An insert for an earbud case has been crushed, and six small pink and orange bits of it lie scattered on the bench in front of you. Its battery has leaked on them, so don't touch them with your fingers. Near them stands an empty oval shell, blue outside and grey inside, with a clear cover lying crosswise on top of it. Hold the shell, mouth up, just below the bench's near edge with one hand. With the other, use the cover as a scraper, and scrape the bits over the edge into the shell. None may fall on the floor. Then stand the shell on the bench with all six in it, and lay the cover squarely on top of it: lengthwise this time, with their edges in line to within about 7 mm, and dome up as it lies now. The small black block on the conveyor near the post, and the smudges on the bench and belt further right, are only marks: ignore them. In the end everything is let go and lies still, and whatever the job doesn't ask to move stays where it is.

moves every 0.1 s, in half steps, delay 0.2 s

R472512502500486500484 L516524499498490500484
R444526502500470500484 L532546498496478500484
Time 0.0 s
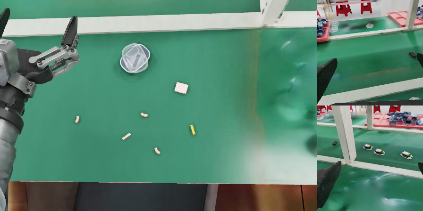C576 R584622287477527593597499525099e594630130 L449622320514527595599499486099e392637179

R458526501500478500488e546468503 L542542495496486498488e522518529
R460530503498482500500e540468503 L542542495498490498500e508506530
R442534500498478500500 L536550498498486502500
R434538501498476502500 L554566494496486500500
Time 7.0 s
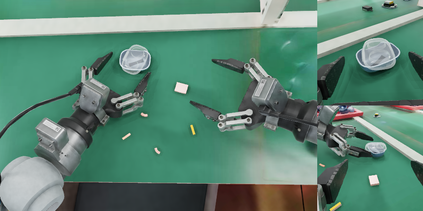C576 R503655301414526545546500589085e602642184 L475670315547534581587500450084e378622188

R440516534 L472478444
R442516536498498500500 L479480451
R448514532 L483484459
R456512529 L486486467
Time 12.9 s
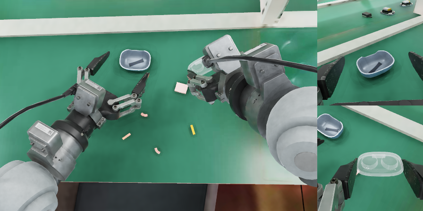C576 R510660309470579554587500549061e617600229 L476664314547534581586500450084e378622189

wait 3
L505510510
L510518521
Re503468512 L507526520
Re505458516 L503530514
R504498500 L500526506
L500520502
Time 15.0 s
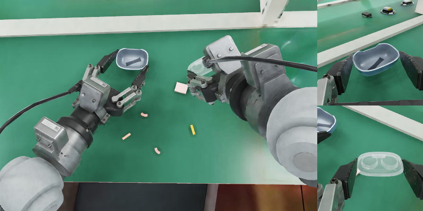C576 R510660309470579554587500548061e617591233 L477665312546534582587501451062e378622188

R494500496494520496490 L509496425
R484496497494520498490e465480545 L510502419498498498490
R488498497492520497490e463476545 L510502419
R490498501492522495490 L512498417
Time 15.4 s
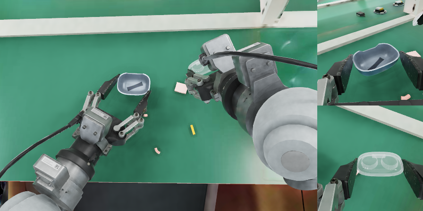C576 R509660308477581553592501539061e613590238 L478663299545534583588500452062e374618182

R488498501492522497490 L510500419498498500490
R488500501494522498490 L508500419e493484460
R490502503494524498490 L512500417
R490508499492524497490 L507502421498498498490
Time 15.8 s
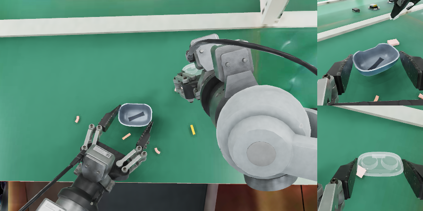C576 R507660307487585551597500524061e605590245 L480663284544534583588501453062e372614175

R490510501492524497490e456476537 L509502421
R490512501492522499490e458468535 L510502419498498498490
R496510506492522497490 L508502419
R498512506492524497490 L508502419498498498490
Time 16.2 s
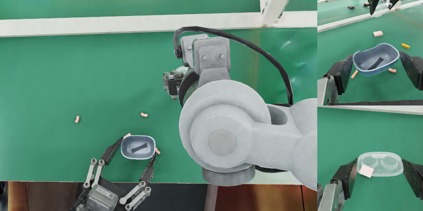C576 R504662306495589546600501508061e597590251 L481663269542533584589501455062e371610169

R496512506492524499490 L508502419
R498512504492524499490e464456527 L508504419498498500490
R500512504492526499490e464444529 L506528441498496500490
R505504512496524496490 L505548462
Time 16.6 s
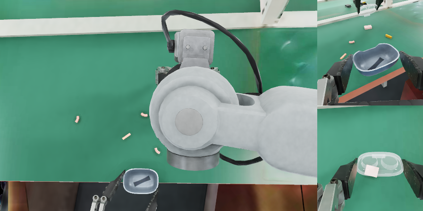C576 R502665305502592539600501492061e590589256 L482663254541533585590501456062e371608164

R509506511496520498490 L500554478
R509506507496514498490e483464513 L499542484
R508504505496514498490e483458513 L500532494
R509498511500514498490 L500528500
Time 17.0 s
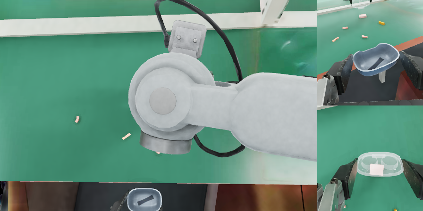C576 R501667305506594533598501479061e584584259 L483671249540533585590500457062e373611160

R509500511500514498490 L498524504
R511502507500512498490 L498520504
R509502507500510498490e488474507 L500516504
R508502505498508498490e488472507 L500514504
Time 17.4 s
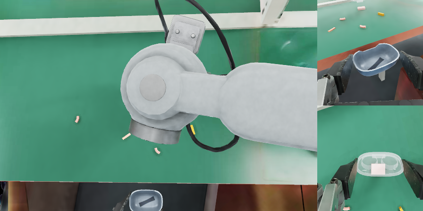C576 R500667305508595531596501472061e582581260 L483676249540534585590500457062e374613160

R509498509500508496490 L500514504
R511498509500510498490 L498516504
R511498509502508498490 L498510502
R513498509
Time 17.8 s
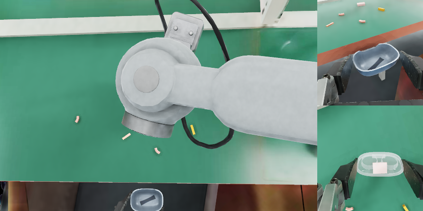C576 R500668305509596528595500468061e580580261 L483679250540534585590500457062e375614160

R511498507
R510498505
R510498505
R508498505
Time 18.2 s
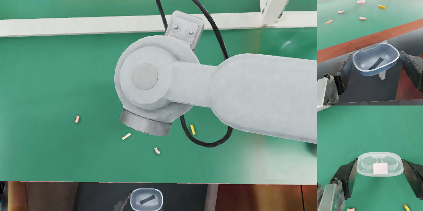C576 R500668305510595528594500466061e580580261 L483680250540534585590500457062e375615160

R504498504
hold
hold
hold
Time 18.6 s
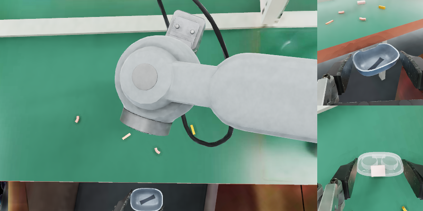C576 R501668306511595529594500466061e580579261 L483680250540534585590500457062e375615160

hold
R500510500 L500500504
R498520500 L501500510
R500522500 L501500512
R500518498 L501500512
R495508484 L500500506
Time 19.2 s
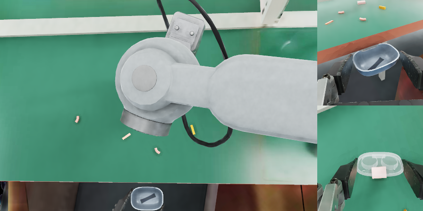C576 R501670306511595529594500466061e580580261 L483680251540534585590500457062e375615160

R490504469496500500490
R482502449494498500490
R478500441494498502490
R473500432494498502490
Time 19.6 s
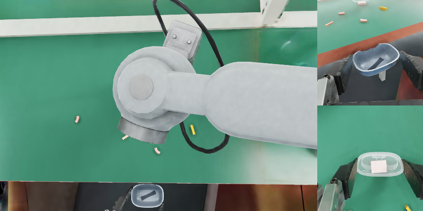C576 R500671302511595528594499465061e579581262 L483680252540534585590500457062e376616160

R473500432494500502490
R471500430492498503490
R473500432492498503490
R475500432494498502490
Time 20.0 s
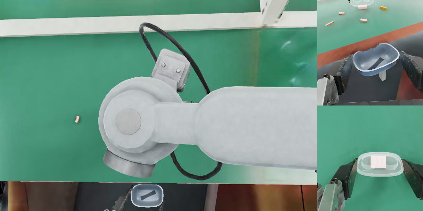C576 R495671289510597524594499465061e577582262 L483680252540534585590500457062e376616160

R475500432494498502490
R483500455
R485500463496500502490
R487500461
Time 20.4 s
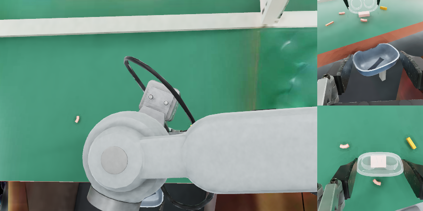C576 R490671277508598520594499466061e574583263 L483680252540534585590500457062e376616160

R485500457496498502490
R488500471
R492500476
R492498478498500500490
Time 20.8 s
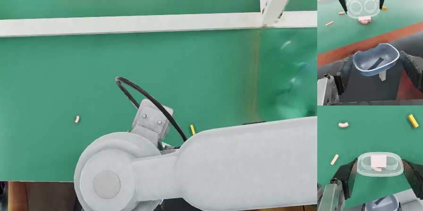C576 R488671271507598519594500465061e572584263 L483680252540534585590500457062e376616160

R492500478
R493500482496500500490
R495500482
R495500484
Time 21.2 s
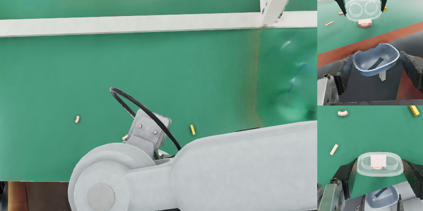C576 R487671267507598517594499465061e571584263 L483680252540534585590500457062e376616160

R495500482
R497500488
R500500496
hold
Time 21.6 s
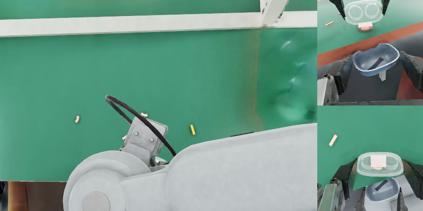C576 R486671265507598516594499465061e569584263 L483680252540534585590500457062e376616160

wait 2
R497500486
R492500472
R488500465
R488500467
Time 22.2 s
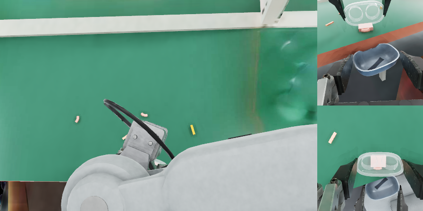C576 R485671262507598516594499465061e568584264 L483680252540534585590500457062e376616160

R490500469
R490500467
R490500467
R490498467
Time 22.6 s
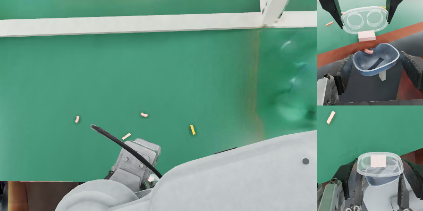C576 R483671256507598516594499465061e564583265 L483680252540534585590500457062e376616160

R492498478
R495500488
R500492496
R502482498
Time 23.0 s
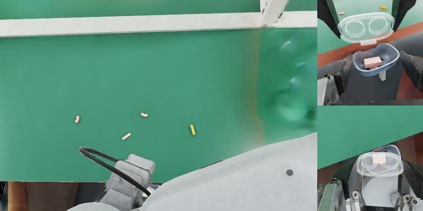C576 R481671251507598516594499465061e560581265 L483680252540534585590500457062e376616160

R494474524504488500490
R483470549508476499490
R479482568508474499490 L494500500
R479494574508478499490e510506499 L490500499
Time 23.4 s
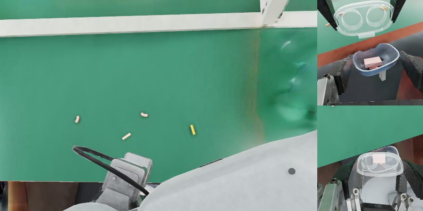C576 R480667255506598519597499474061e560579266 L483680252540534585590500457062e375615160

R484500565508484499490e508512497 L490500499
R484504559506484500490 L486500499
R480506566506480502490 L480500499
R486508563506484500490 L482500499
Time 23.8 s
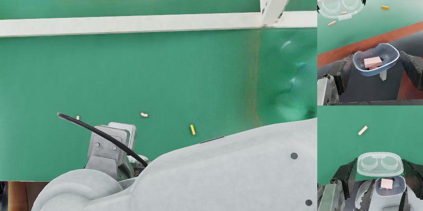C576 R476666268503597525599499489061e561578266 L481679252540534585590500457062e374614161

R488506559508482499490 L480500499
R484506559510474499490 L476500502
R495514536506484500490 L478500502
R503522514e506522498 L484500501
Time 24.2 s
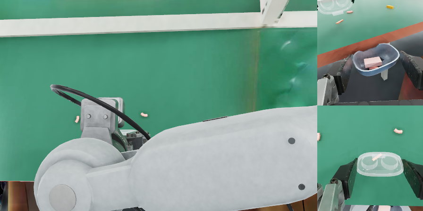C576 R472668280498595530600500506061e562578265 L477679252540533585590500457062e372610162

R502522500e504526498 L492502501
R502520498
R501508484498500500490
R504504468496500500490
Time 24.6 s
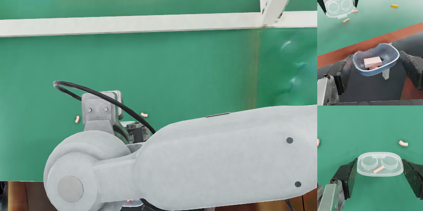C576 R472671282498595531600500507061e563579265 L475679252540534585590500457062e371608163

R505502450494500500490
R504502442494500500490
R501500462
R500500466496498500490
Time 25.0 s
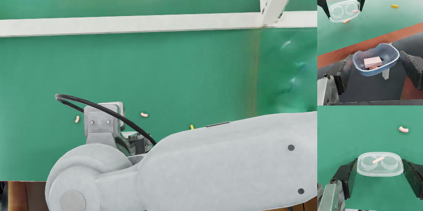C576 R473672274499596529600500506061e563580265 L475679252540534585590500457062e371608163

R501500464
R499500460496498500490
R498502474
R501502480
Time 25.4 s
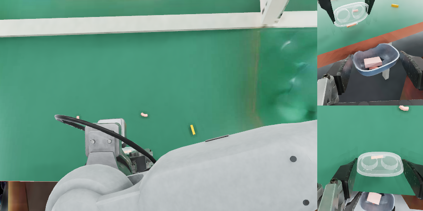C576 R473671267498596527600500507061e562581265 L475680252540534585590500457062e371608163

R501500480
R500500478498500500490
R501502480
R501502482496500500490
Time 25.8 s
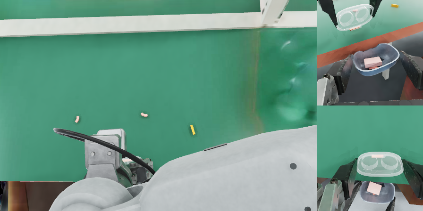C576 R473671264498597526600500507061e562581265 L475680252540534585590500457062e371608163

R501500482e494492502
R501500482e494492502
R501500490
R500500496
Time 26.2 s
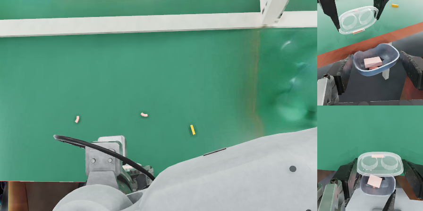C576 R474672261498597524600500506061e562581265 L475680252540534585590500457062e371608163

hold
hold
R500502496
R501502492
R501502480
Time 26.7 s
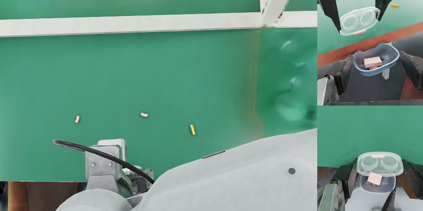C576 R474672260498597524600500507061e561581265 L475680252540534585590500457062e371608163

R502502470
R501502460
R503502458
R502502468
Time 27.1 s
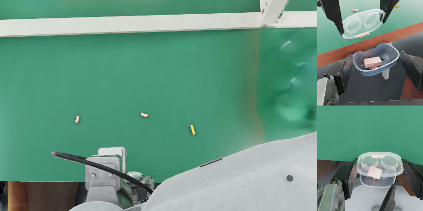C576 R474672256498597525600500506061e560581265 L475680252540534585590500457062e371608163

R501502482
R500492494
R500482496e496480502
R482474523506490502490e490470505
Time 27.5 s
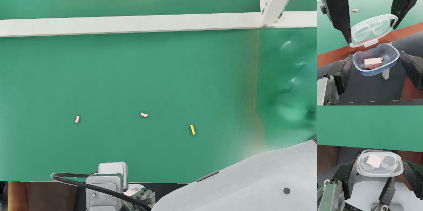C576 R475672251499597524600500507061e558580266 L475680252540534585590500457062e371608163

R461470549514480501490
R473480538510486501490
R471492540508488501490 L496500500
R462498553508486503490 L492500499
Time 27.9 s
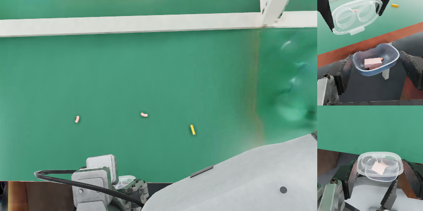C576 R470667257496596529599499516061e557576266 L475680252540534585590500457062e371608163

R458498561510486503490 L488500499
R462500561510486501490 L484502497
R458504561510484501490 L480502497
R460506561510486503490e492514501 L480502497
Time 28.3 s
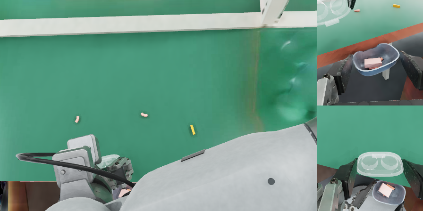C576 R462667267491593534596500526061e555575266 L473679252540533585591500458062e370607163

R460506561510486503490e496518498 L480502499
R458508557508486503490 L480502499
R460504557508486503490 L480502499
R464506557510482505490 L482502501
